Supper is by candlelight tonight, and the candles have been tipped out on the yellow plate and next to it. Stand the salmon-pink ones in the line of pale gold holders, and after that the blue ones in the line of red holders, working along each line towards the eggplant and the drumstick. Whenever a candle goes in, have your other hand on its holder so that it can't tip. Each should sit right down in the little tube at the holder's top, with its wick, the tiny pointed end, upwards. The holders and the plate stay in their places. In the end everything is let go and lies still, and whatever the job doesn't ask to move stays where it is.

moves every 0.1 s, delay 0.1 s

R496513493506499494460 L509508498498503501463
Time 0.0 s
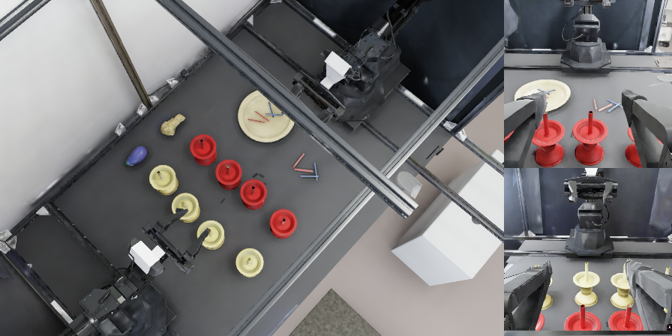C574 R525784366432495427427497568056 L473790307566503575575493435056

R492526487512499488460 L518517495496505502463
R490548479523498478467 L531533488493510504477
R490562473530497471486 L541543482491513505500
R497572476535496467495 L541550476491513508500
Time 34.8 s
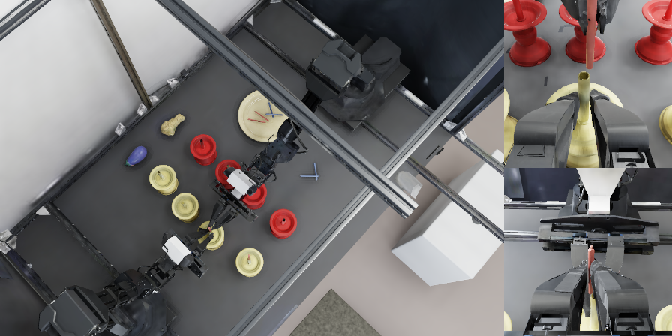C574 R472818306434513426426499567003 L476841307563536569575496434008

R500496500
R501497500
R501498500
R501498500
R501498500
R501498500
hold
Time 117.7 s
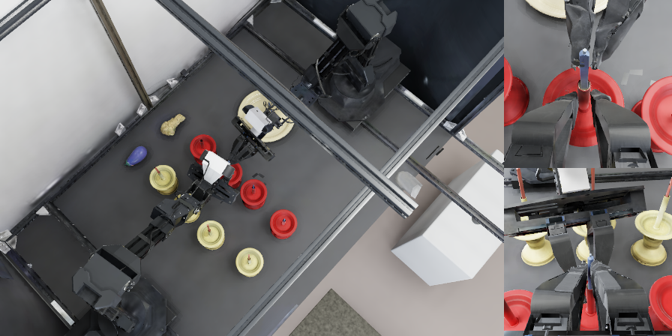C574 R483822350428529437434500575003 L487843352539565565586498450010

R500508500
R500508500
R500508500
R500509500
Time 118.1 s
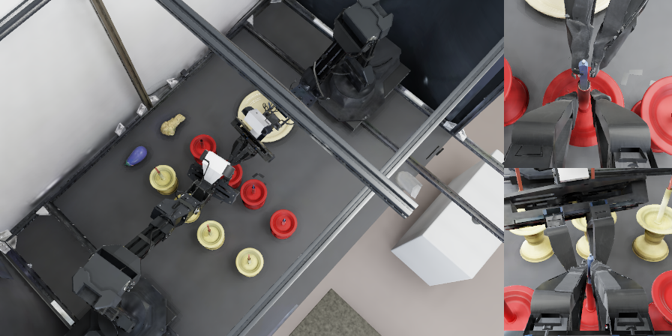C574 R483825350428529437434500575003 L487843352539565565586498450010

R500506500
R501504501
R501504501
R501504501
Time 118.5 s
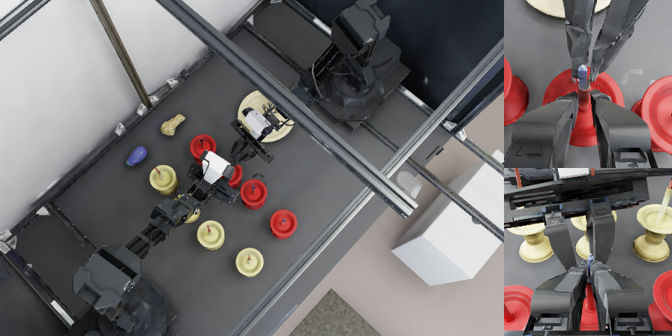C574 R483825350428528437434500575003 L487843352539566565586498450010

R501503501
R501503501
R501503501
R501503501
R501503501
R501502500
R501502500
R501502500
R501502500
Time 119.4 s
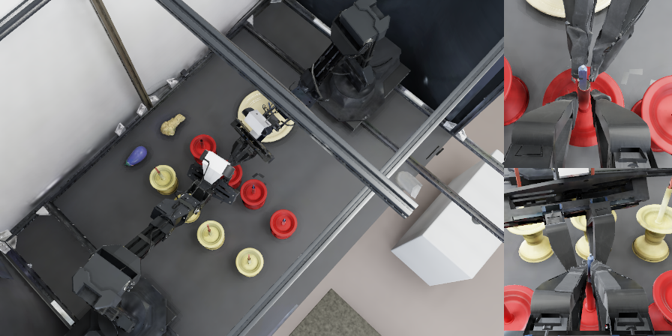C574 R483825350428528437434500575003 L487843352539566565586498450010

R501502500
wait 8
R501501500500500499514
R501501500500500499514
R500500499500500500509
R497492498
R497491497498500503500
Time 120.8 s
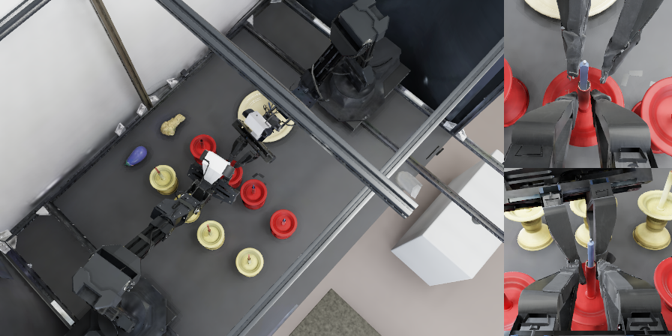C574 R484828351429532438434500575015 L487843352539565565586498450010

R497492498
R505485505 L500501499500500500517
R513478512 L500501499500500500517
R519482532499506494500 L498494497500500500512
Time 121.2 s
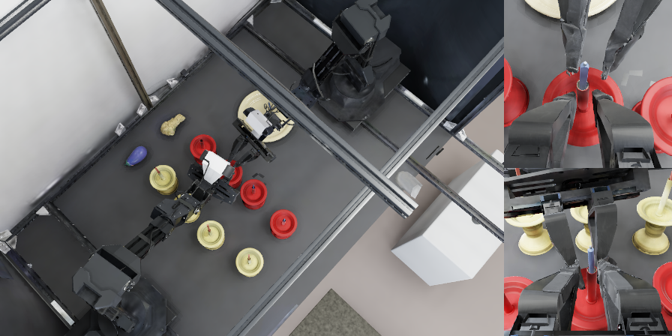C574 R486824352428529437434499575015 L487843352539565565586498450025

R519490550499513486500 L496488494
R507510563498524476494 L492476490
R497526567497531469494 L488469486
R496535565495536465500 L478472496498496501500
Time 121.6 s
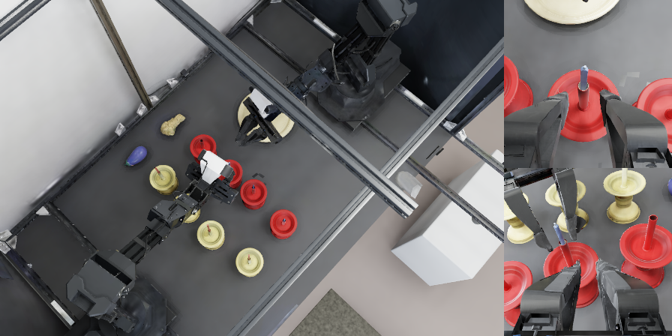C574 R488824370424546454457517588010 L486835350539565565586499449026

R499534561494537465500 L469477508497492502500
R505530553491538466500 L462485525496489502500
R509526549490538467500 L460488535497487502500
R515524543491538467500 L462496538497487501500
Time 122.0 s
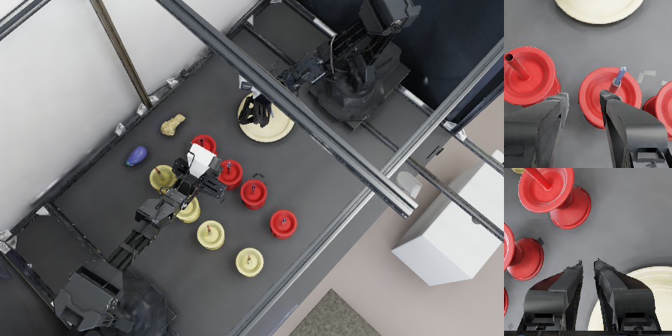C574 R489836391436575482513534593010 L474829356531568567591499459026

R520522539490538467500 L465507536496489502500
R526518531490537467500 L477516526497492501500
R531514526489537467500 L488522516498496501500
R535509518488537467500 L497520509
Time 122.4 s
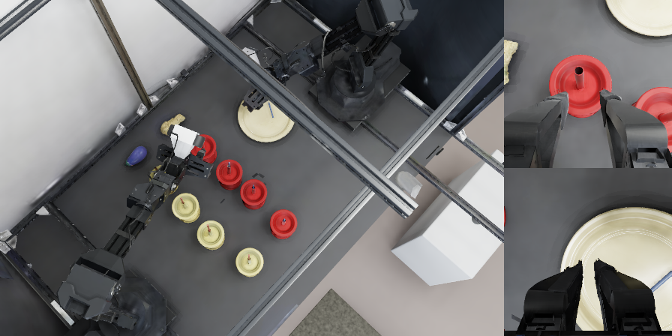C574 R498844404470595494572526565010 L465834366523571567595499469026

R536505514488538467500 L500515506
R532503507490532470500 L500510503
R527502503491526474500 L499507502
R515507501494515485500 L499504502
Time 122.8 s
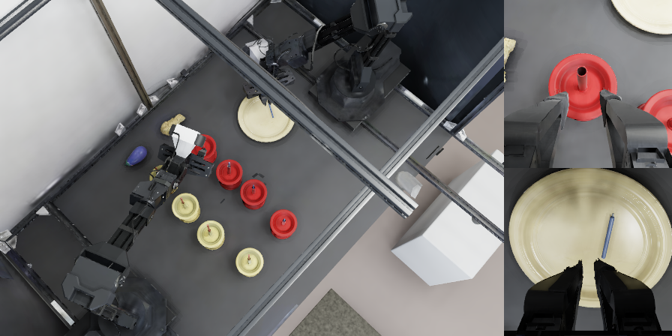C574 R508846408499599489594505533010 L465836367523570567595499469026

R507513500497507493500 L499504501
R501511500499502498500 L499504501
R502509500 L499504501
R503505501 L499504501
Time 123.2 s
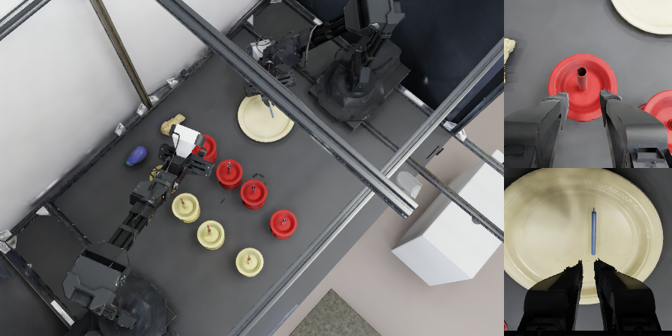C574 R508849408502599486596502526010 L465836367523571567595499469026

R505504501 L499502500
R505503501
R504503501
R504503501
R503502501
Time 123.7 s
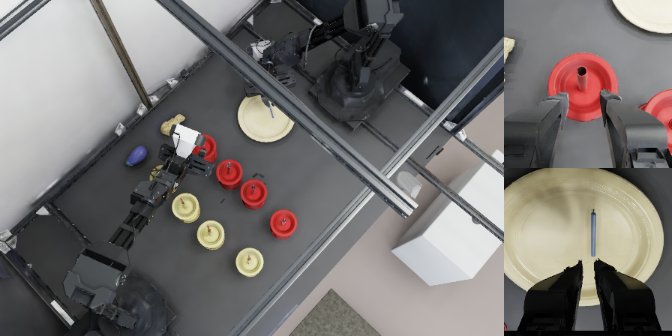C574 R508849408503599486596501526010 L465837367523571567595499469026

R502501501
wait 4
R499505503 L501503502
R499511505 L501505504
R497514507 L502508507
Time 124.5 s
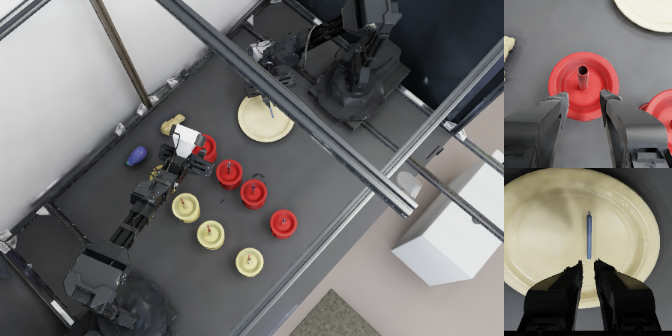C574 R509852409504599486596500527010 L465839368522571566595499469026

R496515506 L504508509
R497514504 L505508510
R498512503 L505508510
R499510501 L504505509
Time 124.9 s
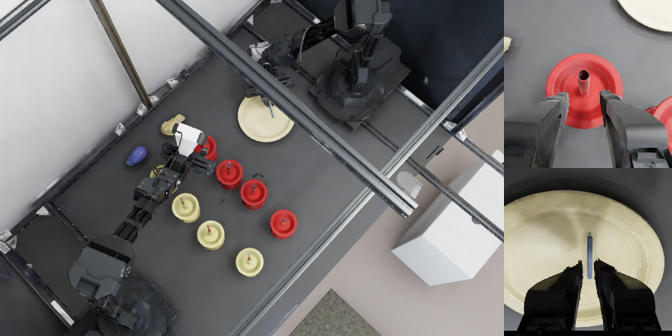C574 R508857411504599486596500527010 L466843371522571566595499469026

R499510500 L504503508
R499508500 L503502505
R499507500 L502500504
R499505500 L502498503
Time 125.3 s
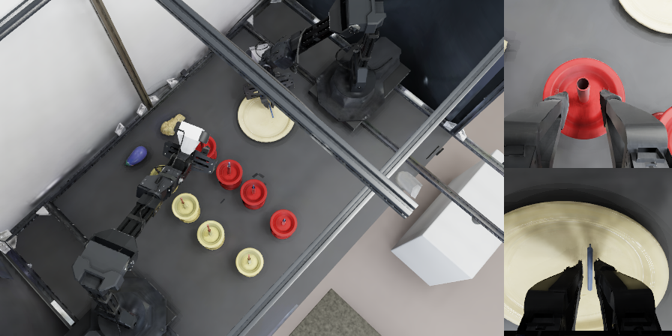C574 R508859411504599486596500527010 L467844372522571566595499469026

R500503500 L502497503
L501496502
L501497502
L501497501
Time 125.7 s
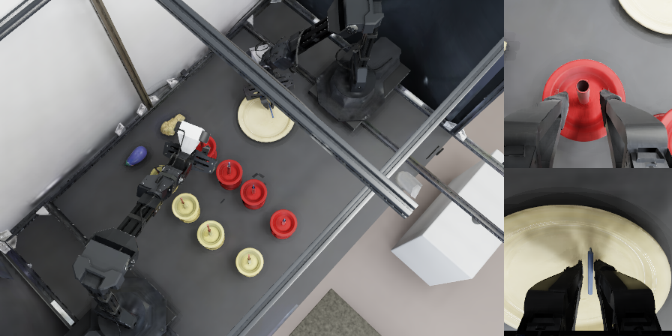C574 R508860411504599486596500527010 L467844372522571566595499469026

L501497501
hold
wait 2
R499499500 L500499500501500500474
L500499500501500500474
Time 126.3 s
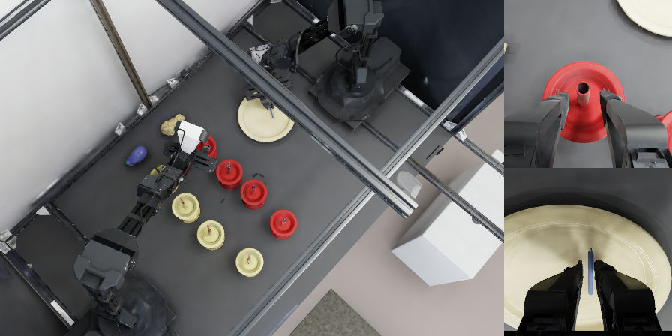C574 R508860411504599486596500527010 L467844373522571567595499469012

R500499500500501499490 L501499500500500500488
R500499500500501499490 L501500499500500500491
L501500499500500500491
L501499499500500500491
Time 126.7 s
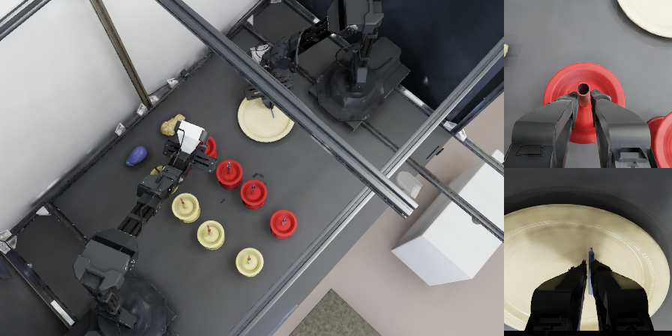C574 R509860411505599486596499526003 L467844373522571567595500469010

hold
hold
hold
R498499500
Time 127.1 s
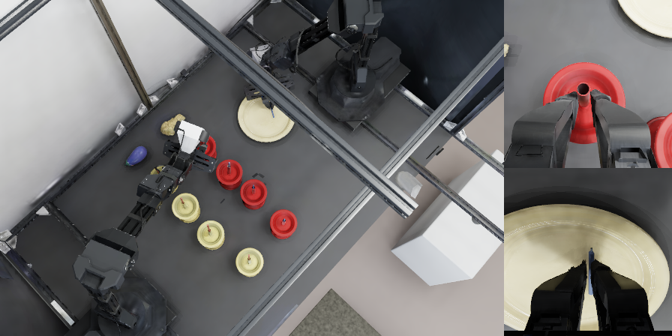C574 R508860411504599486597499526003 L467844373522571567595499469010

R498499500
R498499500
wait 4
R499489499
R497478499
R489461503503495507497
R483450508506490513497
R466459513512481525497
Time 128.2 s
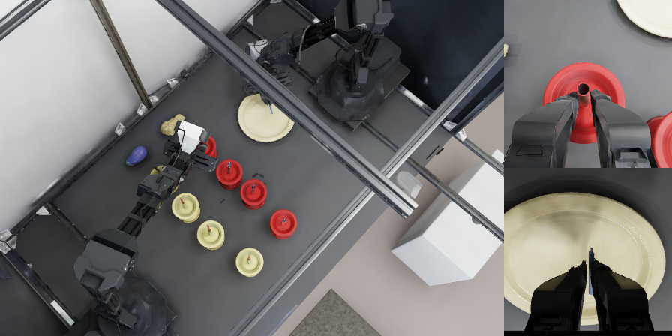C574 R504847413496599491595507532003 L467843373522571567595499469010

R454472515517474533497
R446477510519468538497
R446477504519466539497
R452474494519465538497
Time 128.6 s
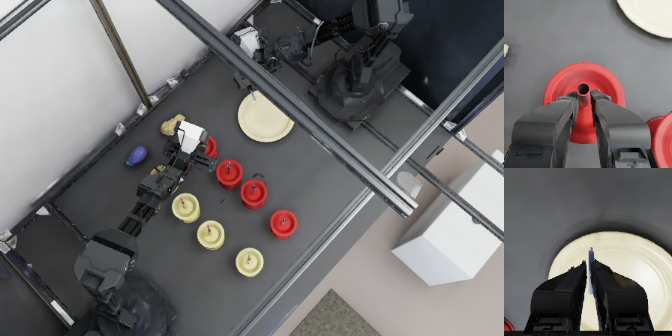C574 R487838416454589503567533567003 L467843373522571567595499469010

R456471485519465537497
R464465473518464537497
R470463465518462537497
R479459455517462537497
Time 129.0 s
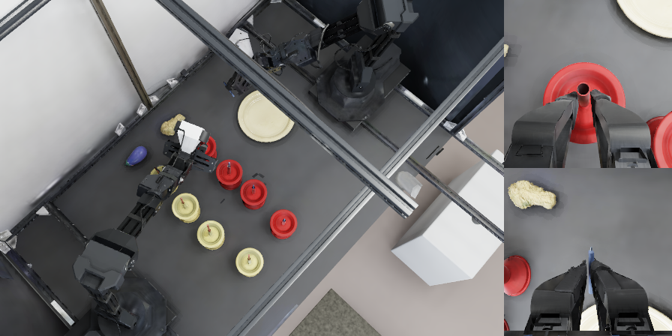C574 R476827409423564495523534591003 L467843373522571567595499469010

R486458447516461537497
R496458438513462537497
R504460433511462537497
R500475433508468531497
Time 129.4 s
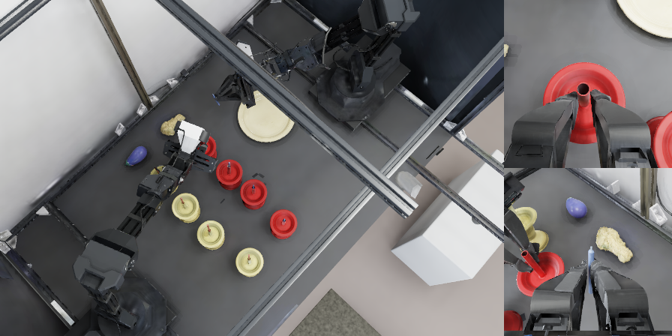C574 R473813390411528464467513593003 L467843373522571567595499469010

R493490436506474524497
R483506451503485514497
R476514464500493507497
R479514478499498502497
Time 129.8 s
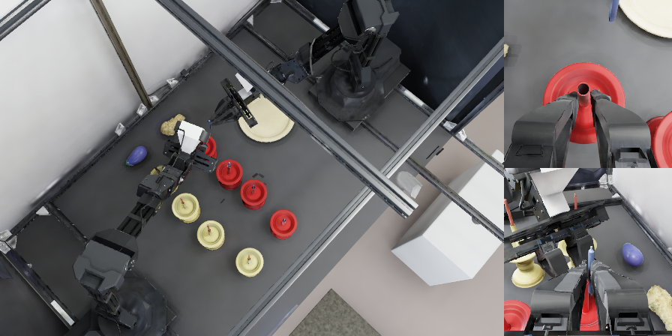C574 R468816373417514446446499584003 L467843373522571567595499469010

R485510486
R492504491
R496501493
R499498494
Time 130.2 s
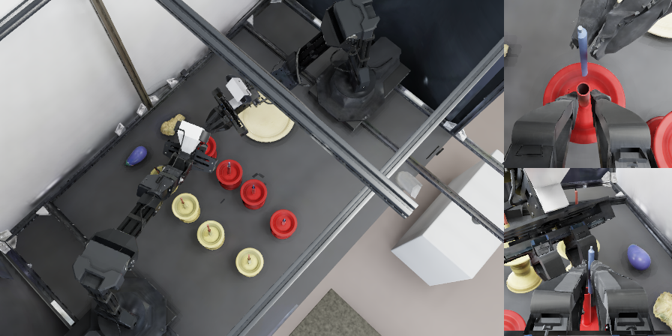C574 R465818371417514446446500584003 L467843373522571567595499469010

R500497495
R501496495
R501496496
R501496496
R501497496
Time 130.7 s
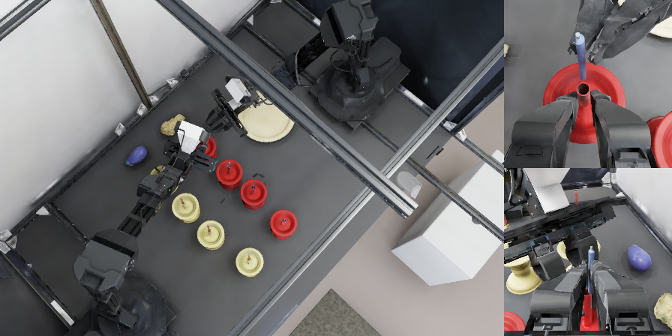C574 R465818371417513446445500584003 L467843373522571567595499469010

R500497498
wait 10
R500500499
R500501498499499501497
R500502499
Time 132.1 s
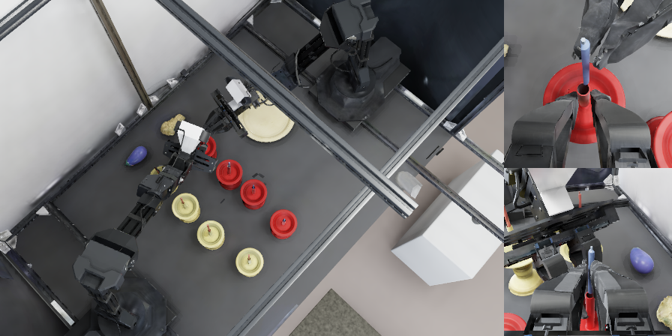C574 R465817370417511445445499583003 L467843373522571567595499469010

R500504499
R500506500
R500507501
R500508501
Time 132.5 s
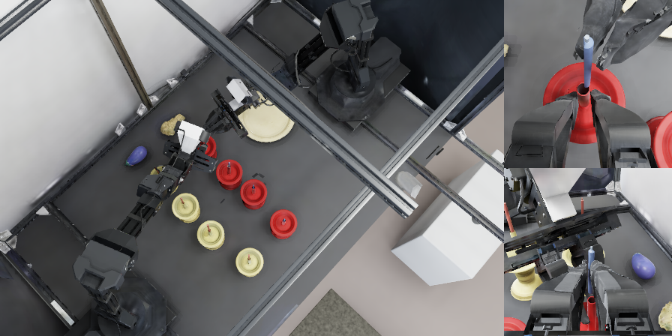C574 R465817369417511445444499583003 L467843373522571567595499469010

R499505501
R499503501
R500502500
hold
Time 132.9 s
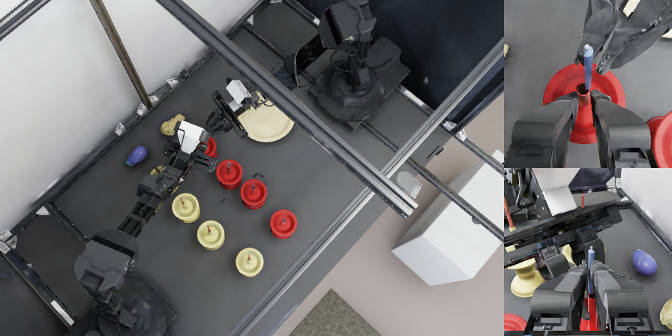C574 R465818369418511445444500583003 L467843373522571567595499469010

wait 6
R499501502
R498500503499500501497
R498501502
R499500502
hold
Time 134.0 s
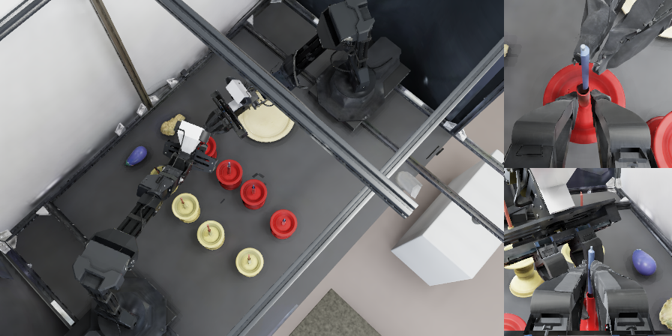C574 R465819370418511444444500583003 L467843373522571567595499469010

hold
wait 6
R500502500
R500502500
R500504500500500499497
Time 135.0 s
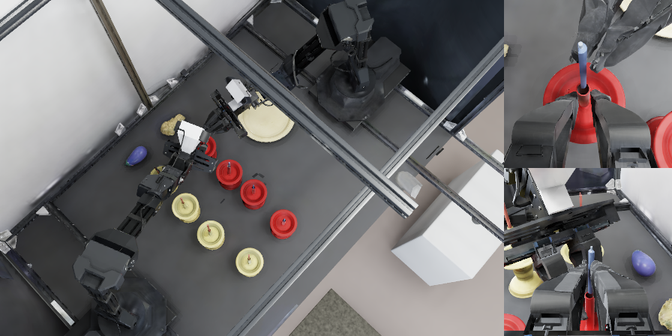C574 R464819370418510444444500583003 L467843373522571567595499469010

R500505500
R500507500501500498497
R500508500
R500507500
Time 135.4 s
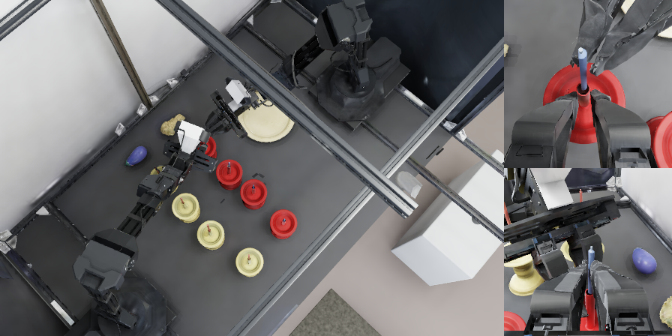C574 R464820370418511444444500583003 L467843373522571567595499469010

R500504500
R500502500
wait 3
R500506500
R500509500
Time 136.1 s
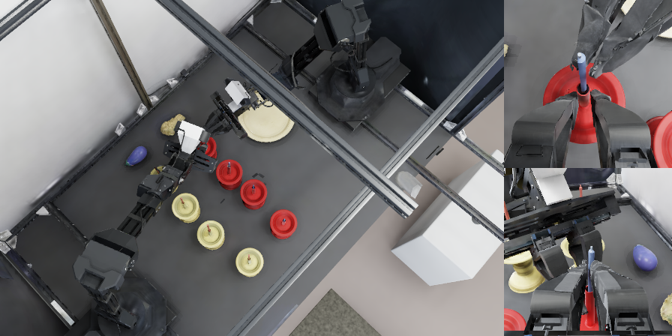C574 R464821370418512444444500583003 L467843372522571567595499469010

R500511501
R500510501
R501509501
R501508501
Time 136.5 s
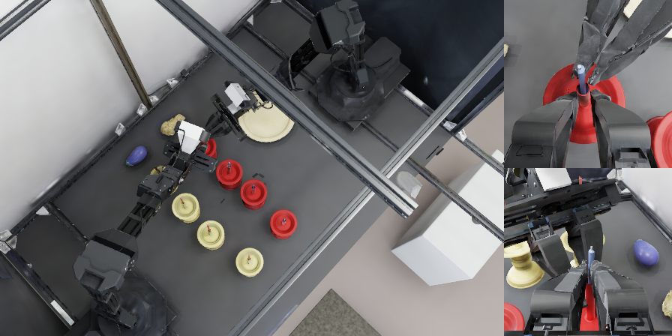C574 R464825370418512444444500583003 L467843373522571567595499469010

R501508501
R502510501
R501507501
R502504501
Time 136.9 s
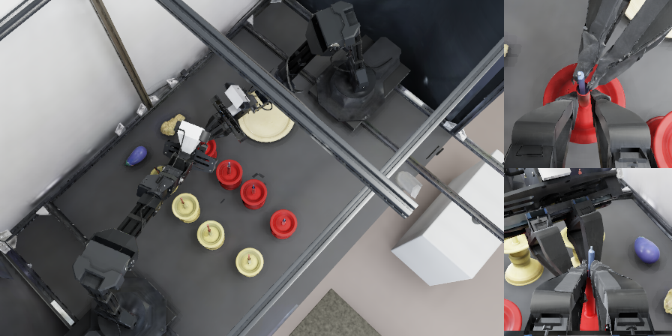C574 R464827370418512444444500583003 L467843373522571567595499469010

R502503501
R502502501
R502502501
R502502501
R502501501
R502502501
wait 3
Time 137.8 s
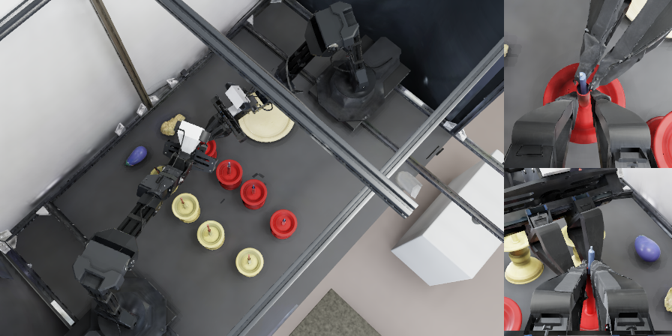C574 R464827370418512444444500583004 L467843373522571567595499469010

hold
R500501501500500499514
R500500501500500500513
R500500501500500500510
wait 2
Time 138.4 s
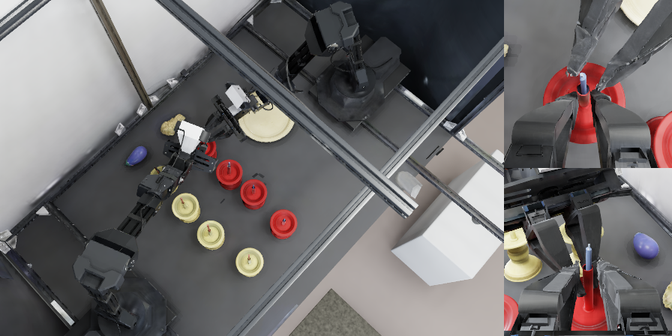C574 R464828370418512444444500583015 L467843373522571567595499469010

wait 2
R508498504 L500501500500500500517
R516496510 L500500501500500500517
R527483519499500500514 L498493494500500500513
R535472526499500501514 L495486488
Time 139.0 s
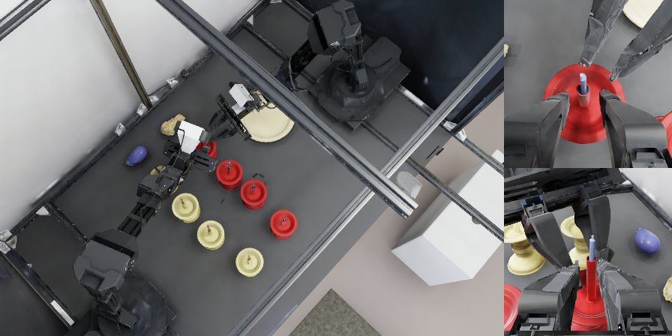C574 R469827373418513444443501582021 L467843372522571567595499469026

R534467526499500501508 L491472479
R531469522 L489463471
R523478515 L487453469
R516486510 L487449469
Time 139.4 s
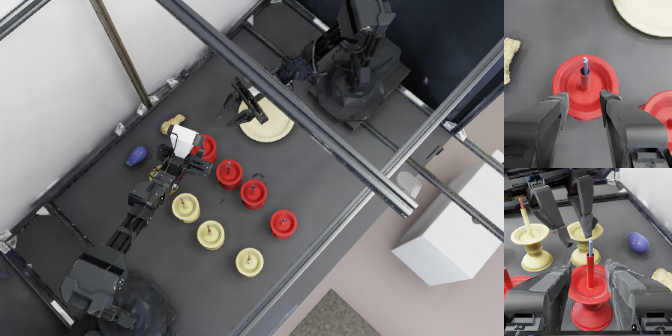C574 R481815381418511444443501582029 L463826363522570568595499470026

R508494505501501500500 L488455471
R504497503 L489462474
R501499502 L492477481
R500500500 L495487487
